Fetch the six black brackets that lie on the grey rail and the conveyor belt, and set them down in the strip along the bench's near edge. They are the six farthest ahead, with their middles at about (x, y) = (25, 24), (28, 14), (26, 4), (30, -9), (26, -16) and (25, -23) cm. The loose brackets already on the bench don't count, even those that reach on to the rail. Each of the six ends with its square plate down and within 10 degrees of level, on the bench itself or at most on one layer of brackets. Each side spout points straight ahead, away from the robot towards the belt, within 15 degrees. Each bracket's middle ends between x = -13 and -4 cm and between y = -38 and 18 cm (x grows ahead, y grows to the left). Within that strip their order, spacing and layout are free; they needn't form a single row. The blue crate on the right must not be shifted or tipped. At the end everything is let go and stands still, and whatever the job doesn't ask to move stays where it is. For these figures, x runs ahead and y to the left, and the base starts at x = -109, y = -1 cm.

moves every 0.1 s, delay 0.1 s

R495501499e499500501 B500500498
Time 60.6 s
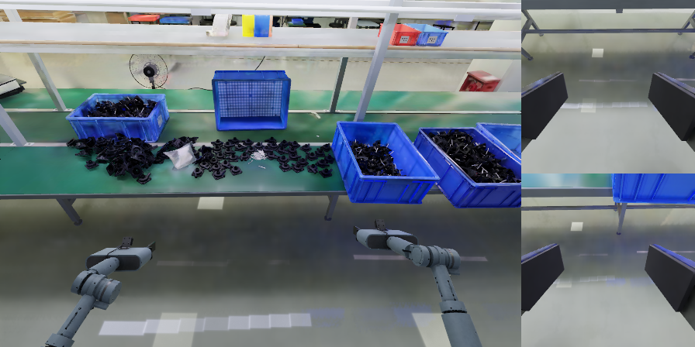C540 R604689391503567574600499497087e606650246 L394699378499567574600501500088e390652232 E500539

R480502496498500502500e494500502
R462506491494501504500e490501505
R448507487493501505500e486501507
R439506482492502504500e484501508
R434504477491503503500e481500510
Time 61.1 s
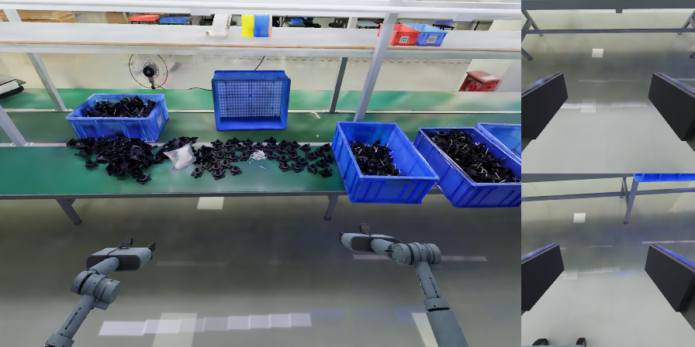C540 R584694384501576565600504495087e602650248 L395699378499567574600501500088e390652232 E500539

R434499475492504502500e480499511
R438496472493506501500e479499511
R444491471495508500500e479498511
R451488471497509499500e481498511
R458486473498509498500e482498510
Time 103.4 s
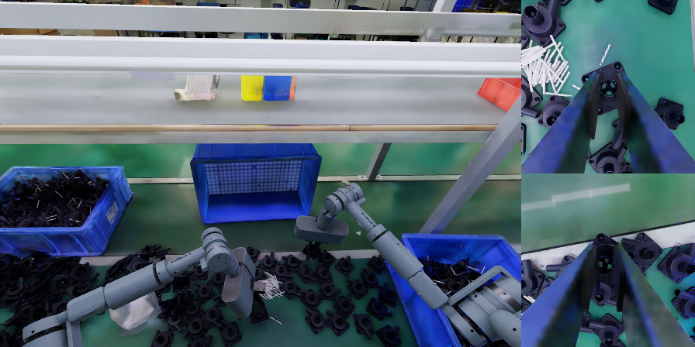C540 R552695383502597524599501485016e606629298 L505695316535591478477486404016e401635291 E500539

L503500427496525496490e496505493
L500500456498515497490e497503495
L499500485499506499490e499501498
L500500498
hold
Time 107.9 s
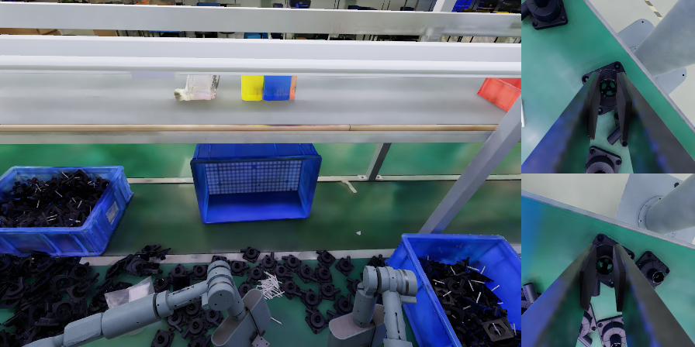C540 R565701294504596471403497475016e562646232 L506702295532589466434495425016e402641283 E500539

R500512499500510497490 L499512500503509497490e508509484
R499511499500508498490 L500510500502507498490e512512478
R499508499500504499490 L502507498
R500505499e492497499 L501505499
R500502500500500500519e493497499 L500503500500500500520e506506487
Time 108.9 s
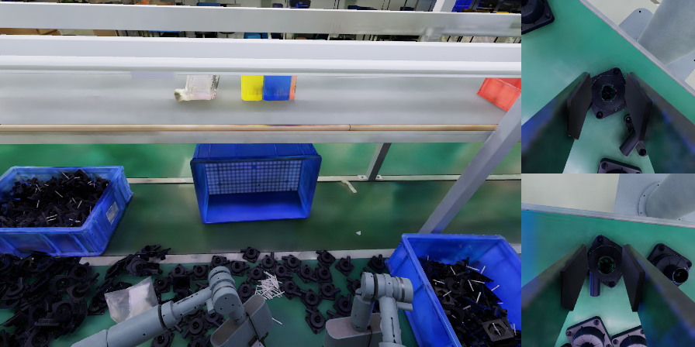C540 R565707294504596471401500486035e558645231 L505706296531589467427500432035e407645275 E500539

R500495500500494502515 L500495500499497501515
R500489500499489504515 L499489500498494502515
R501487500499488504500 L500487500497493503500e513505487
R501487501500487503500 L501487500497493503500e516506484
R500488501500487503500 L503487499498493501500
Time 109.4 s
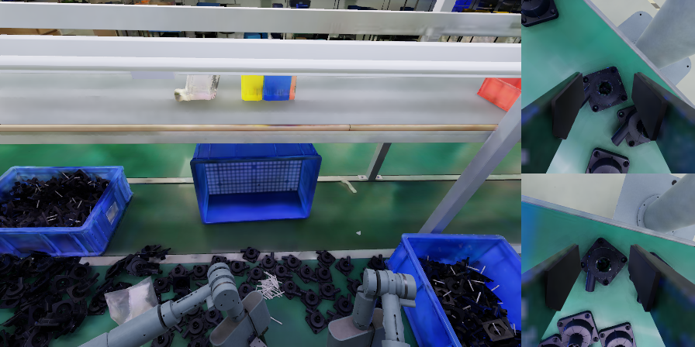C540 R565702293504595470405494468050e562646232 L505702296530589466434494425050e409646273 E500539

R500488501500487504500 L502487500498494501500
R501488501500487504500e523508507 L501488500497494502500
R501487501500488504500e527509509 L501487500498493503500e510502494
R503493501500493501500 L500493500499496502500e507502494
R502499502 L502498499
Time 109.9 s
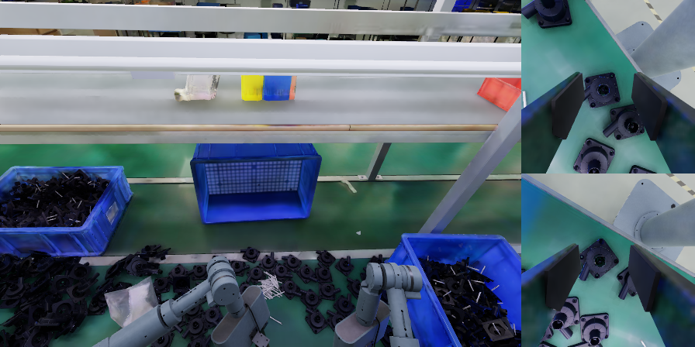C540 R565696293504595470415488450050e569649234 L505696296531589466443489419050e413646271 E500539

hold
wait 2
L501503520502494501500e500498506
L503509572505478503500e502490523
L500509629509462504500e505480541
L490500664512454502500e507471551
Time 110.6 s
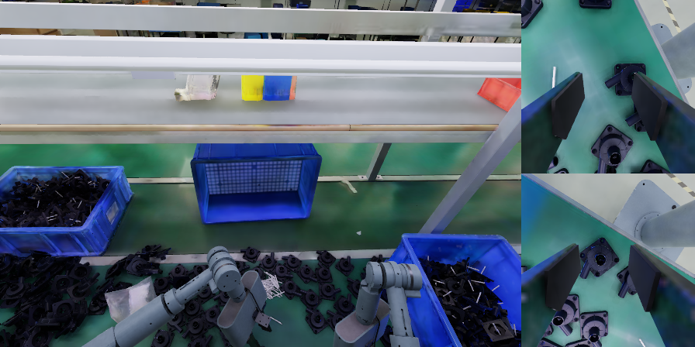C540 R565696294504595470415488449050e569649235 L506700325536592483472494404050e415642278 E500539

L479488666513455500500e508467551
L475480638511463498500e507468544
L482481584507478498500e505478527
L493489532503492499500e503491511
L499498506
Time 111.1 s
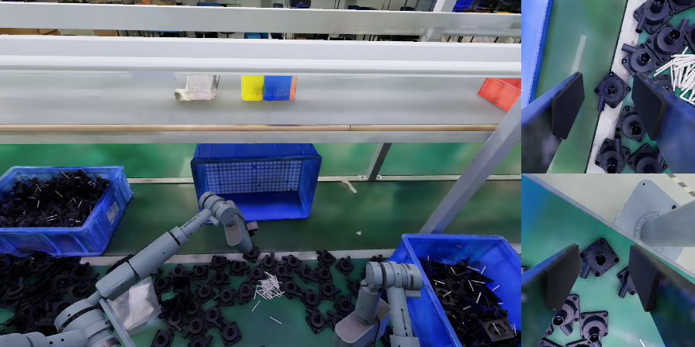C540 R565696294504595470415488449050e570649235 L497692385537591520528510404051e417630297 E500539

hold
hold
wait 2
R498501507501497501500e502501504
R494503526504488503500e508502516
R489505550508477504500e515503531
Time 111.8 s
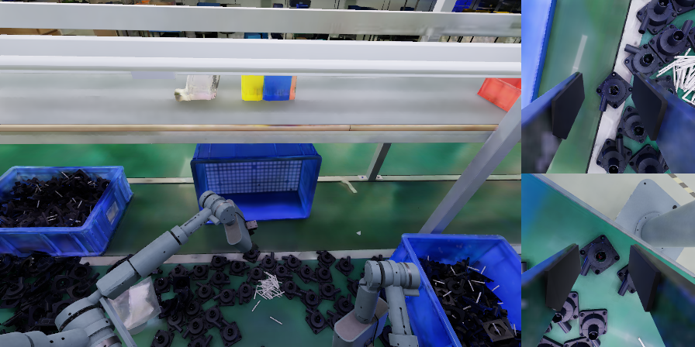C540 R564696296504596472417487445050e571649238 L497692384537591520528510404051e417630297 E500539

R485506569511468504500e522501545
R485505581512463503500e527497556
R489504587511461502500e531492564
R496502589509461500500e534485568
R506499588508464497500e535478569
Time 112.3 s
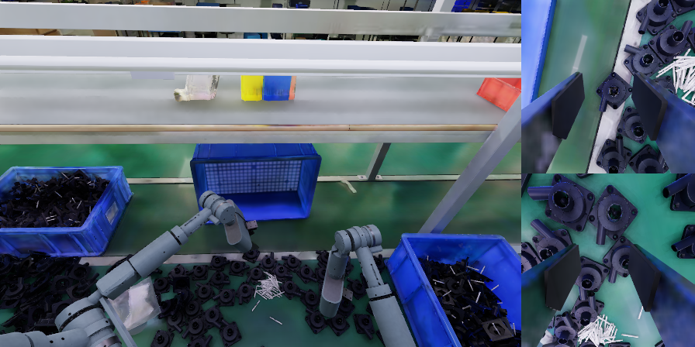C540 R556700336508600495471498404050e584647263 L497692384537591520528510404051e417630297 E500539

R516496582507469496500e534473563
R524494574505474495500e531471555
R528492563504481495500e526471545
R526492548503487497500e520477532
R518493528502493498500e512485519
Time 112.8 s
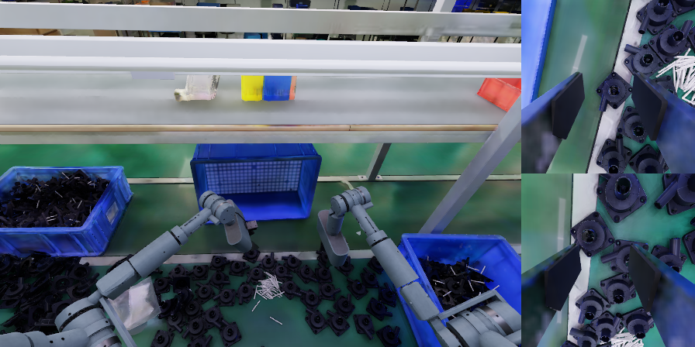C540 R566698377513599511523508403050e599634292 L497692384537591520528510404051e417630297 E500539

R507497510e504494507
R502499502
hold
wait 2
R499504500499495499500 L500505499499497500500
R499508501498490499500 L499511499498494500500
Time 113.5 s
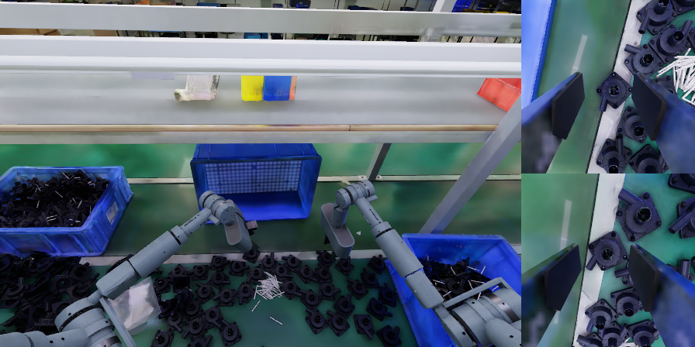C540 R569698380514598512528508404050e602631296 L497693384537591520530509405051e417630297 E500539

R500509501498490499500 L500513498497494499500
R500509500499490498500 L500513498497494499500e492498504
R500509500499490498500 L499513498498494500500e490498505
R500510500498490499500 L498513499498494500500
R500509500498490499500 L499513499498494499500
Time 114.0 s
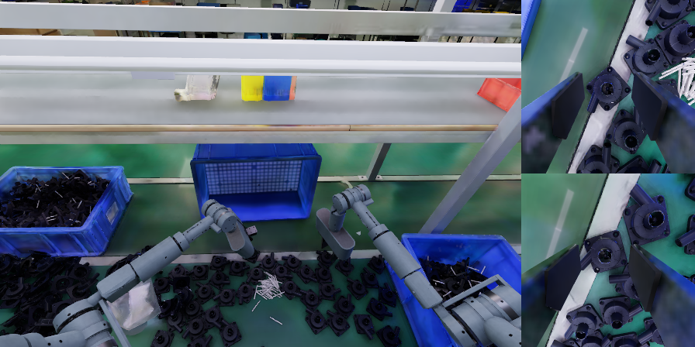C540 R568702380513598512545504411050e602631296 L497700383536591520540504409051e416630296 E500539

R500509500499490499500 L500513498498494499500
R500508500499492499485e495503497 L500512498498495500485e495497505
R500507500499495499485e494503497 L501510499498497500485e493494508
R499506500500498500495 L498508501500499501495
R500504500 L499505501
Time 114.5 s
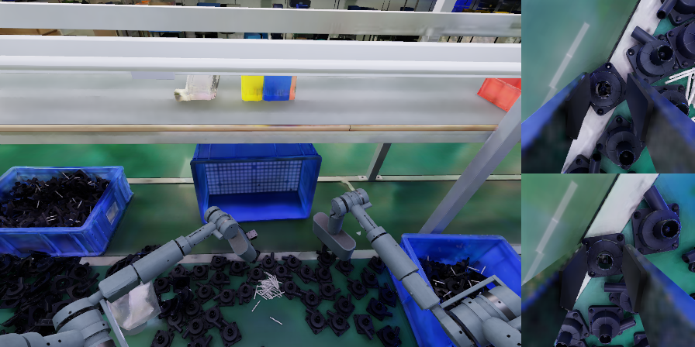C540 R568707381513598512558502418036e602631296 L497706383535591520548501413037e416630297 E500539

R500502499500500500464 L500503500500500500463
R500500500500500500464 L500500500500501500463e496497504
R500500500500500500482 L500500500500501500481e496497504
R500500500500500500484 L499500500500500500484
R500500500500500500484 L500500500500500500484
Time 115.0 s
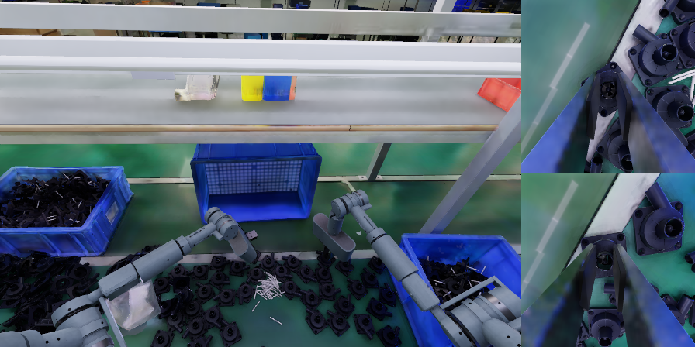C540 R568707381513598512558502418017e602631295 L497707383535591520548501412017e415629298 E500539

R500500500500500500484 L500500500500500500484
R500495500 L500494500
R500491500 L500489500
R500490501 L500487501
R500490501 L500487500
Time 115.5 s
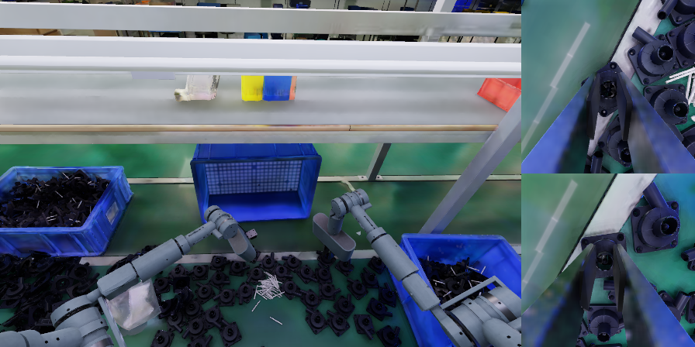C540 R568705380514598511558502418016e602631295 L497704382535592520548501412017e414629299 E500539

R500489501 L500486500e490494508
R500489500 L500487500e489493510
R500490500e495501499 L499487501
R500490501e495501499 L500487501
R499490501 L501487501
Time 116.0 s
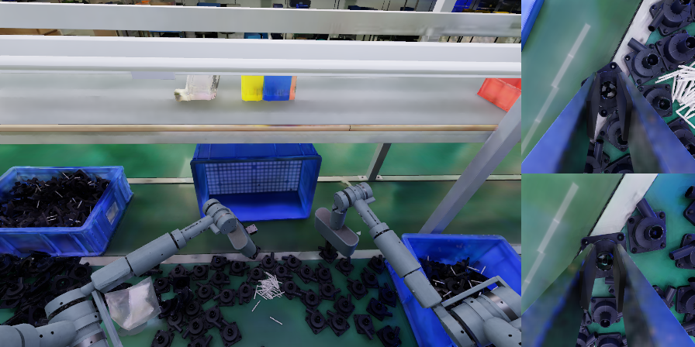C540 R569700381514598512558502418017e602631296 L497698382535592520548501412017e411627301 E500539

R499490500 L501487500
R499490500 L500486500
R500489501 L500486501e493494507
R500494501 L500493501e494494506
L499498501
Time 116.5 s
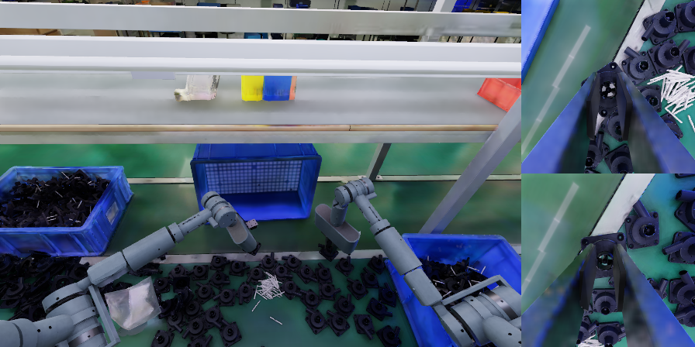C540 R568695380513598512558502418017e602630297 L497691383535592520548501412017e410626303 E500539

hold
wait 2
L504502493499502500490e501500499
L514505474498509501490e505503497
L526509451496519503490e510505494
L535511429495527503490e516507491
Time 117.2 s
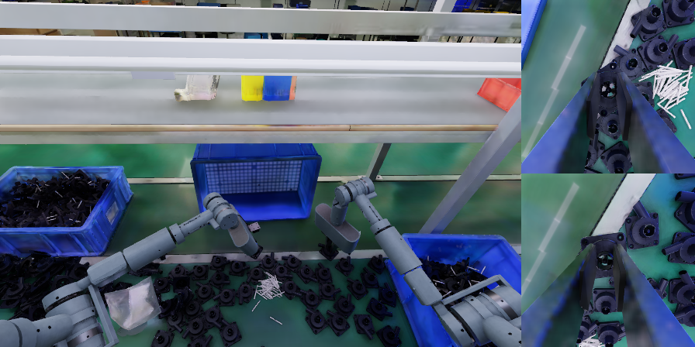C540 R568695380513598512558502418017e602630297 L502693372534593512535499406017e411626302 E500539

L539508414494532502490e517509488
L538506402493536502490e520509487
L534502399494538500490e521509486
L528497401494537499490e520508485
L519493408494535498490e519507486
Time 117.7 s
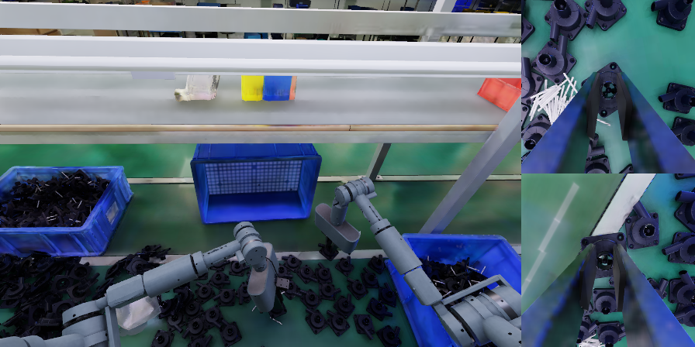C540 R568695380513598512558502418017e602630297 L520695321528593478468488406017e421630296 E500539

L513491423495531497490e516505488
L508492443496523497490e512503491
L504495467498513498490e508502495
L502498488499504500490e503501498
L501500498
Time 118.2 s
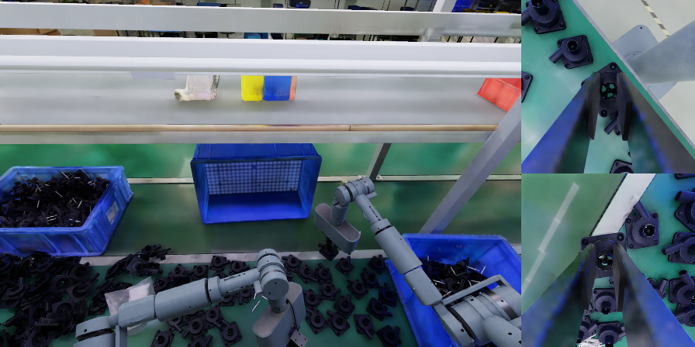C540 R568695380513598512558502418017e602630297 L524692295521591464436485425017e427632291 E500539

L501499500
hold
hold
R497500496500501500490e498503497
R488502486501503501490e492510488
R478504473501505503490e486519475
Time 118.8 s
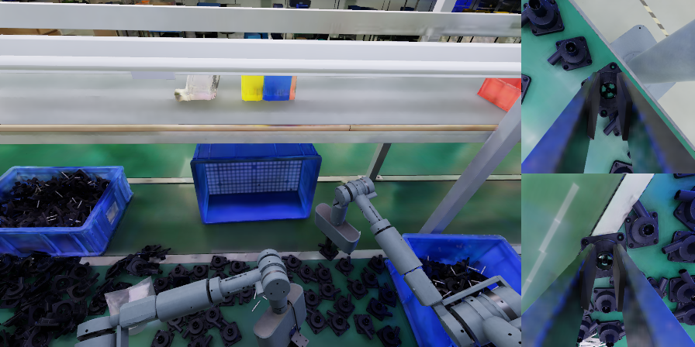C540 R567695378514598512556503417017e599633292 L524692295521591464436484425017e427632291 E500539

R473505461501508505490e479526463
R474504451502513506490e474529451
R482502442501518506490e471530440
R494500435500523506490e468526433
R509499431499528505490e467521427
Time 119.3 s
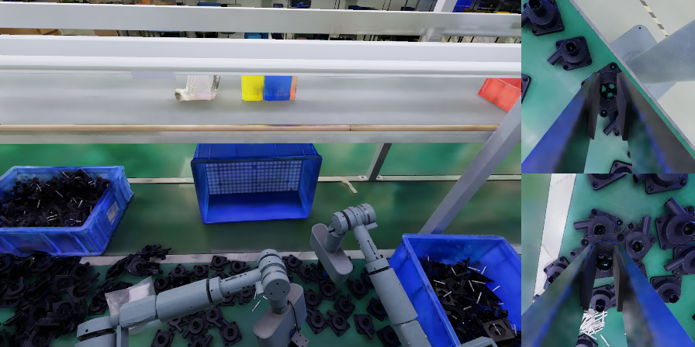C540 R557695351508599512529510405017e587645267 L524692295521591464436484425017e427632291 E500539

R523499426497532503490e468513426
R535499421496535501490e469506426
R542500420495534499490e472500432
R543499420493532497490e476495439
R539497427493528496490e480492451
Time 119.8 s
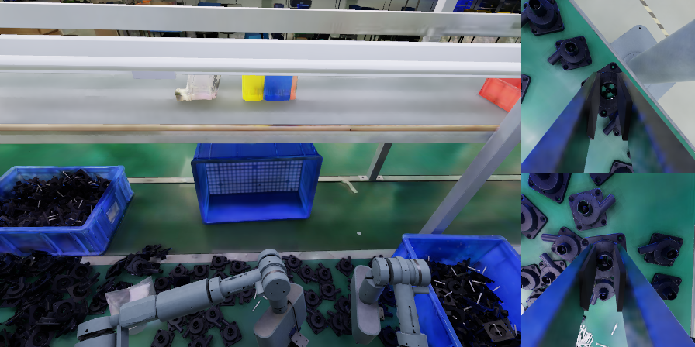C540 R576694311512599499467503406016e572649234 L524692295521591463436484425017e427632291 E500539

R529496443495521496490e485492463
R516498466497512498490e491495478
R506500487499505499490e497498493
R501500497
hold
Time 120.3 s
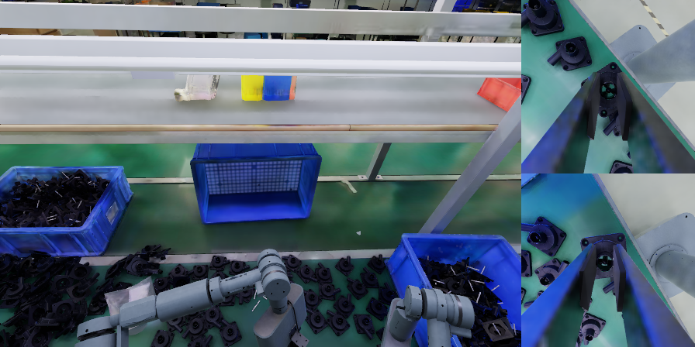C540 R584693295515598491448500415016e567647221 L524692295521591463436484425017e427633291 E500539

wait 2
R500506500 L499506500501504498490
R500511500499499501490 L499512500502508496490
R501513499e519505497 L499513500503508496490e504510484
R501513500e523506496 L500513500503508496490e507512479
R503513500 L501513497501508496490
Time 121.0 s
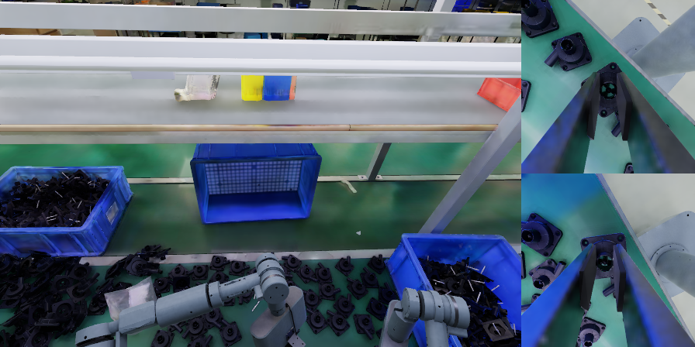C540 R584697295514599491448499415016e570648220 L524696295522591465427491432017e427635288 E500539

R501513499 L500513499502508497490
R500513499 L500513501503508496490e505507486
R500513499e514503496 L499513501503509496490e507509482
R500512499e516503497 L501512498501506497490
R502510500 L501510498500503498490
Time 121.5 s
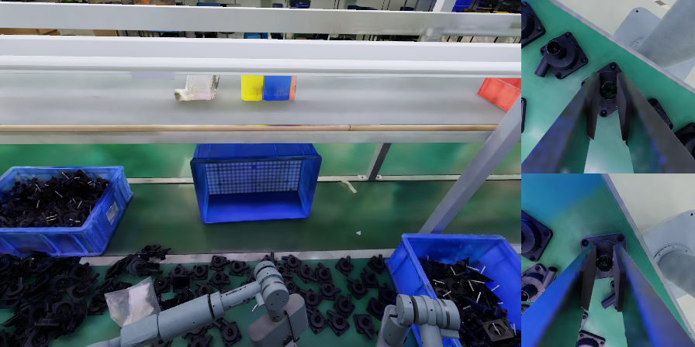C540 R584704295514599490448499415016e575649218 L524703295523591465417499444017e429638282 E500539

R500507500 L500507499
R500505500 L499505500e508504488
R500503500500499500519 L500503500500501500519e508504488
R500501499500499500519e506501499 L501501498500500500519
R500500500500500500510 L501500500500500500511
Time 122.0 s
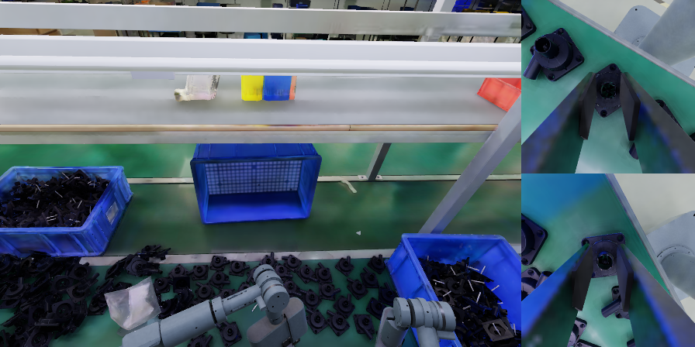C540 R584707295514599491449499414035e577649217 L524707295523591464416500446035e430640278 E500539

hold
hold
hold
R500495500500500500515 L500495500500500500515
R500490500500500500515 L500489500500500500515
